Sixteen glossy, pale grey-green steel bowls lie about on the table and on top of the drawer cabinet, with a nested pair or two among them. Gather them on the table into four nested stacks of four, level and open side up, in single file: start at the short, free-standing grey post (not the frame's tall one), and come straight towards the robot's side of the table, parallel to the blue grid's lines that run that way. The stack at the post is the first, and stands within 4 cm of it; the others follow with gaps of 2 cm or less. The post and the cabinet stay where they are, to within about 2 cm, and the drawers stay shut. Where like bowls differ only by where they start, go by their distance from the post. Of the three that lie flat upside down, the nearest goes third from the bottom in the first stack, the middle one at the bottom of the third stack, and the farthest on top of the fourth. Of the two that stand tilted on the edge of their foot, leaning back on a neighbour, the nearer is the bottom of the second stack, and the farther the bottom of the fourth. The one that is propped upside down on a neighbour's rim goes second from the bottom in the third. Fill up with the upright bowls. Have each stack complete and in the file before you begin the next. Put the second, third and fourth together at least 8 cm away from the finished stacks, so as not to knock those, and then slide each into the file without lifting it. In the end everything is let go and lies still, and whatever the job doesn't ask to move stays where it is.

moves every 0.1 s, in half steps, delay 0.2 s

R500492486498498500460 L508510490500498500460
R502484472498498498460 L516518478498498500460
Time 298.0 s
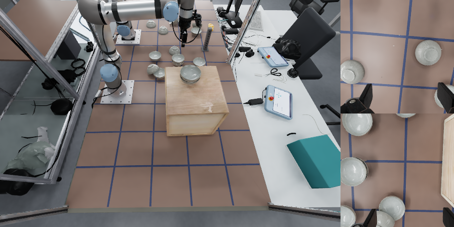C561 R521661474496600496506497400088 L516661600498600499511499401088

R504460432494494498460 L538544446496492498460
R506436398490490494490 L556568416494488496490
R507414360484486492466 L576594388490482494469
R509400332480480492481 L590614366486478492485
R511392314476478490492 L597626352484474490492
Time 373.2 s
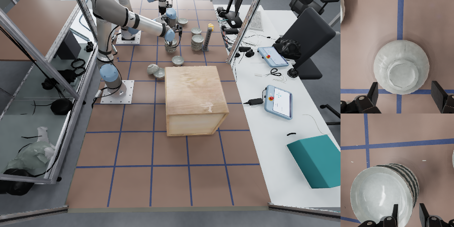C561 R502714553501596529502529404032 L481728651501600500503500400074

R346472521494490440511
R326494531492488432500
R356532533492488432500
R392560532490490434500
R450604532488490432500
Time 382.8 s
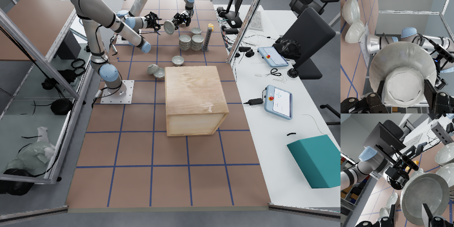C561 R484674565570531564528570435039 L504690578441497419504400502056

R506504504 L504496490
R504504502 L502498496
R504504502
R502504500
hold
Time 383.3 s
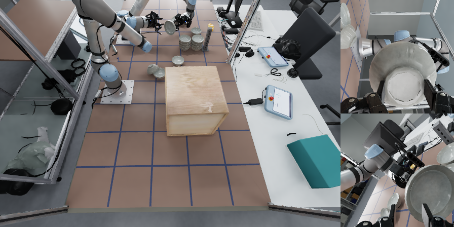C561 R486674566570531565528571435039 L505688575441491419505400507056

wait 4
R510506508
R520510516
R534516530
R546520540
R548520544
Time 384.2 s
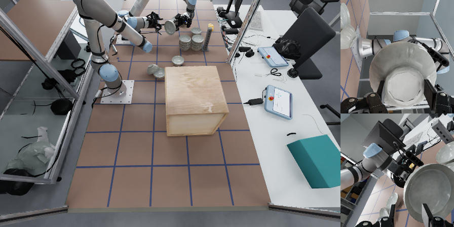C561 R487675567570532564528571435039 L505688575441492419505400507056

R548520544
R538514536
R530510528
R520506518
R512504512
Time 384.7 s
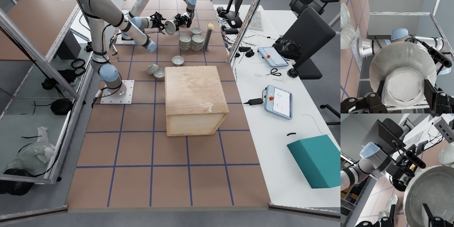C561 R493678572570532564528571435039 L505688575441492419505400507056

R506502506500502498461
R504500504500502498460
R502498502500502498460
hold
R500498502502500500475
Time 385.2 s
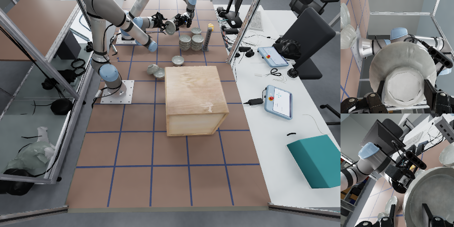C561 R495679574570532564528571435025 L505688575441492419505400507056

R500500500500500500490
R500500500500500500490
R500500500500500500490
L500500500500500500518
L500500500500500500518
R496500494 L506500506500500500518
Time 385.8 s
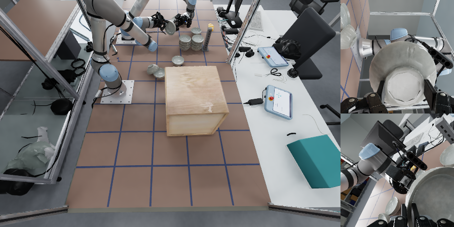C561 R495679574570531564528571435010 L505688575441492419505400507056

R492500488 L510502512500500500518
R470504460482498500490 L522496542500500500477
R448506434466496498490 L532490572500500500465
R432530428438492498490 L524462610502500500465
R424556428414486498490 L515434640502500498466
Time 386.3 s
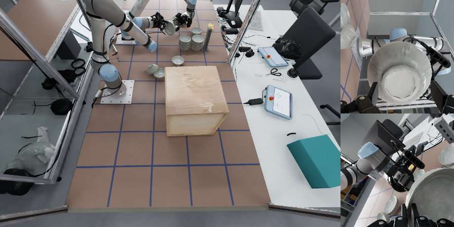C561 R493679572570533563528568433010 L507688578441492420505400507073

R426580448398480500490 L495406654504500498483
R432598466388474502490 L479386660504498496500
R442606480386466506490 L469382648506498496500
R452606490386460510490 L462386634504498496500
R460608494388454516490 L468410604
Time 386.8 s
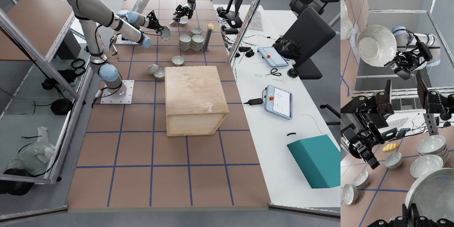C561 R484688564566557549534536413010 L507677596441493419504400506039

R466608496390450520490 L474430578
R472614498394444526490 L482456550
R476616498396442532490 L490474530
R480624496402438538490 L494486516
R482632496404436544490 L498494508
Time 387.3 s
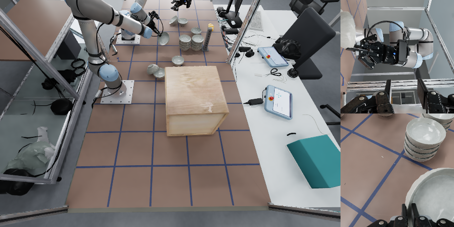C561 R478707564549585518556484419010 L503664612442495419503400505039

R486630496422444542490
R490626496436454538490
R492598496458468526490
R496574496474480516490
R498546498486490510490
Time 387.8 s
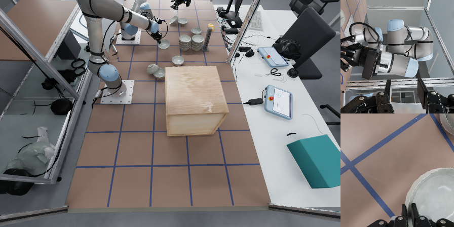C561 R476725563531595492579470447010 L502663613442495419503400504039

R498526500494494504490
R498512500
R500506500
hold
hold
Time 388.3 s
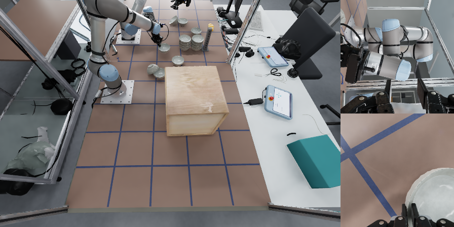C561 R476732563526595486584470454010 L502663613442495419503400504039

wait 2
R498510500
R498520500500502502490
R498532500
R498540500
R500536500
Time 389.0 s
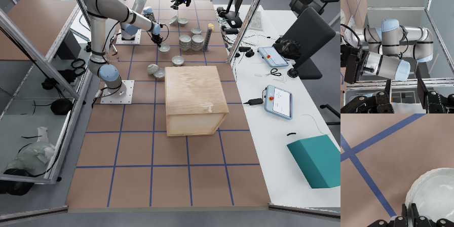C561 R476733563526596486584471455010 L502663613442495419503400504039

R500530500
R502520498498502500522
R502512498498502500522
R502506498500502500522
R502502500500502500522
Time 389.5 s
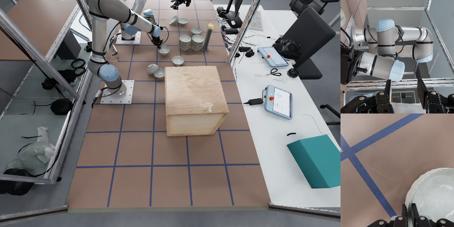C561 R475738563525596486584471454010 L502663613442495419503400504039

R500492502500500500513
R498484502
R488452504500500498540
R478420504498500498540
R458394470496502494540
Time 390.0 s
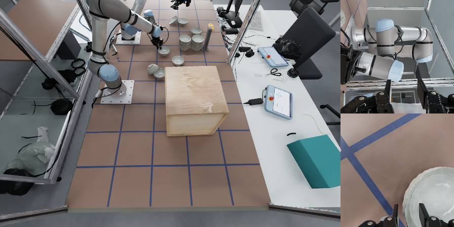C561 R475738563525596485584471454031 L502663613442495419503400504039

R442380434494502492540
R428386382492504488529 L502498482
R415400338488506484513 L504494466502500500500
R411418308486506480500 L508486416504500498500
R409432288486508478500 L512478372508500496500
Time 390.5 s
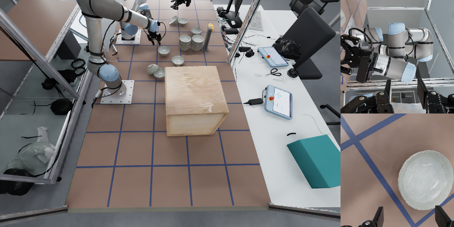C561 R469724556528594483582467454072 L503663612442495419503400504039

R413450276484508478500 L505472326510500492500
R417464268486508478500 L497470292512500492500
R435494276486506480500 L477476300510500492500
R453518284488506482500 L461482316510500492500
R479544330490504488500 L460490364506500494500
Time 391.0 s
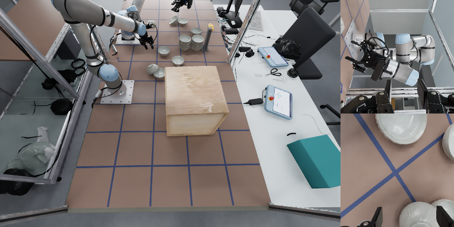C561 R456714525537589474577455454075 L504660593441499419501400501039

R502562374494502492500 L464494406
R512558420496502494500 L474498444
R516550452 L484498468
R512532472 L492498484
R508520484 L496498492
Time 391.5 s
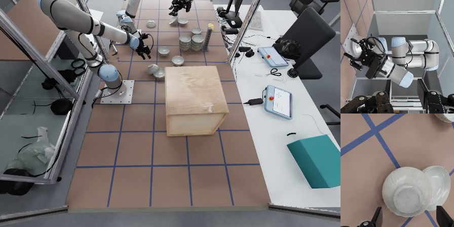C561 R454721501542585470572448454075 L498659573441503419498400498039

R504510492 L498498496
R502504496
hold
hold
hold
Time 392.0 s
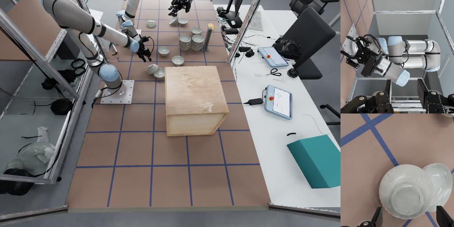C561 R454723499543585469572448454075 L498659572441503419498400498039

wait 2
R504508498
R508518494
R514530490
R520542486
R520544486
R520544486
R516536488
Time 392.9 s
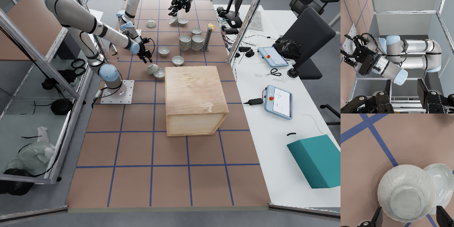C561 R456726498543585469572447454075 L498658572442503419498400497039

R512528490
R508520494
R506512496
R504508498
R502504500
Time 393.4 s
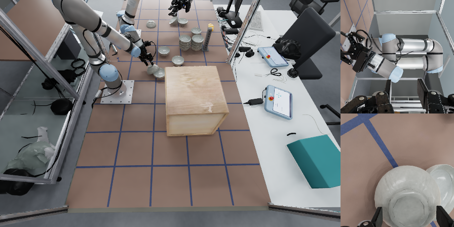C561 R458731496543585469572447454075 L498658572442503419498400497039

R500502500500500500460
R500502500500500500460
R500500500500500500460
hold
R500500502500500500460
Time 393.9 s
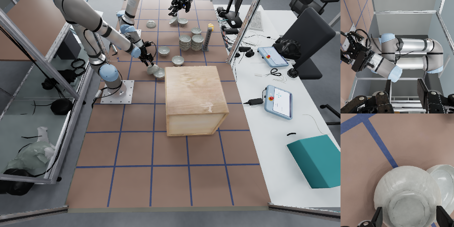C561 R459732496543585469572447454068 L498658572442503419498400497039

R500500500500500500460
R500500500500500500460
R500492500500500500460
R500484500
R500454502502498500490
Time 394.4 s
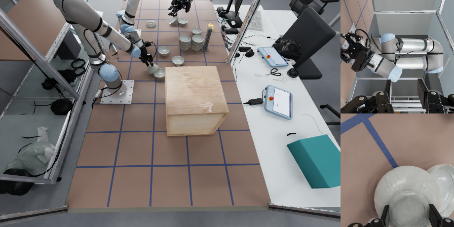C561 R459732496543585469572447454057 L498658572441503419498400497039

R502426506504496498490
R516390536518482492490
R528362564530468486490
R546346598546450476490
R556338624558436468490
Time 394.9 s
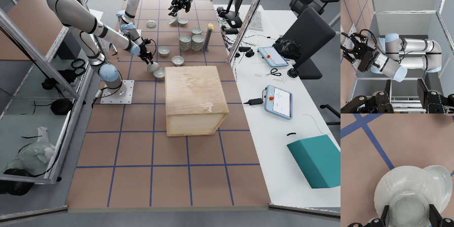C561 R459723498545586474573448455057 L498658572441503419498400497039

R567336642566428458490
R569340650572422452490
R571342658574420446490
R571344660576418440490
R571344662574422438490
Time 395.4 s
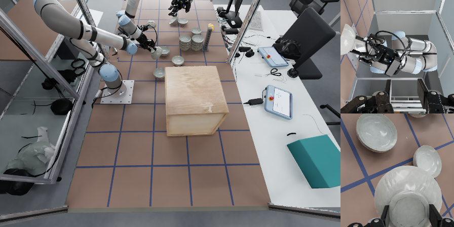C561 R469700518560577520578448464057 L498658572441503419498400497039

R571346664570424438490
R563360650560436444490
R558374636552446450490
R544402606538462462490
R534426580528472472490
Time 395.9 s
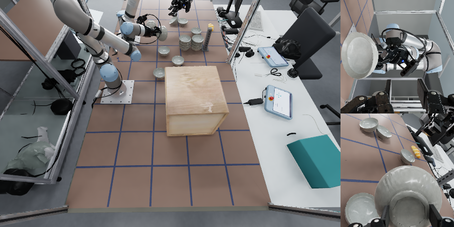C561 R480678543562542567573437472057 L498658572441503419498400497039

R522454552518484484490
R514472530510490490490
R508484516506496496490
R504492508
R502494504
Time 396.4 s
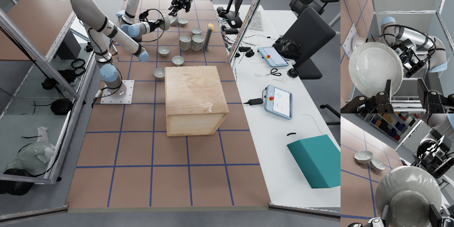C561 R484670553557527578569432473057 L498658572441503419498400497039

R500496502
hold
hold
hold
hold
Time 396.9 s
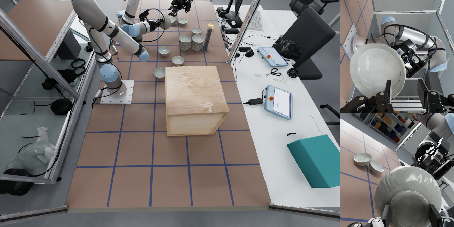C561 R484669553557526578568433472057 L498658572441503419498400497039

L490500490
L480502480
L466502464
L458502450
L456502446
L458502446
L466502456
L474502466
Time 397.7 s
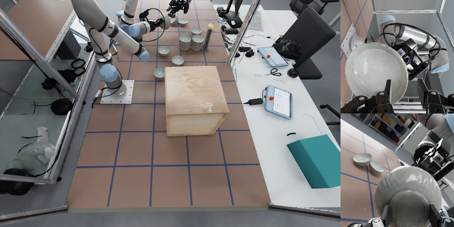C561 R484669553557526578568432472057 L493659566442503419498400497039

L482502478
L490500486
L494500492500502500460
L496500494500502500460
L498500496500502500460
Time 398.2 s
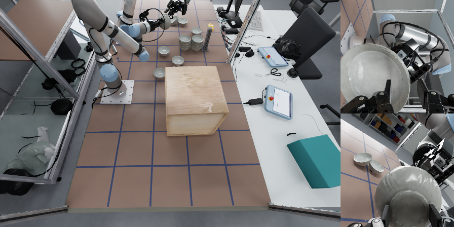C561 R484669553557526578568432472057 L490659562442503419498400497039

hold
L498500498500500500478
L500500498500500500489
L500500498500500500489
R502498500500500498518 L500500498500500500489
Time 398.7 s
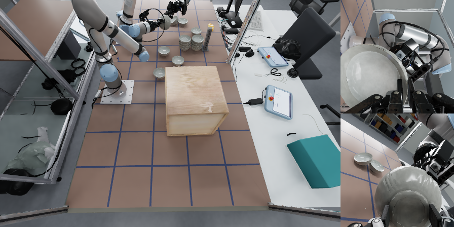C561 R484669553557526578569433472057 L489659562441503419498400497010

R502498500500500498518
R496496492500500498518 L504502506
R492494486500500498518 L508506512
R470502448492504510480 L526524532518502502490
R450510414484510520465 L542542550536504504490
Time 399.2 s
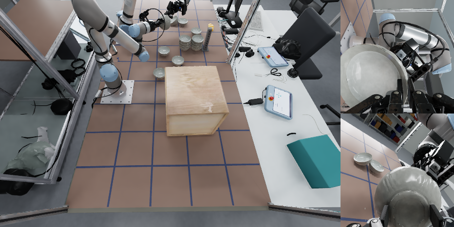C561 R484669553557526578568432472074 L489659561441503419498400497010

R436542376470520536465 L544574538564506508490
R427570350458528548465 L540600522590506510490
R427606332446538562480 L528612496608500510490
R429632324438546570495 L516616474620496508490
R431654320430554574500 L508612460626486502490
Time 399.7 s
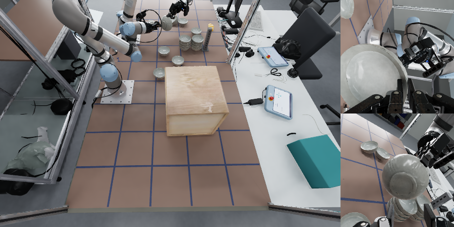C561 R477672539558541570574438474042 L494667566438520424500403475010

R433666318424560576500 L502608452628480498490
R439672320422564574500 L498604448628472492490
R443674324420566570500 L496600446626466488490
R455680334424564560500 L496598446624458480490
R465686346428560554500 L496598446622454474490
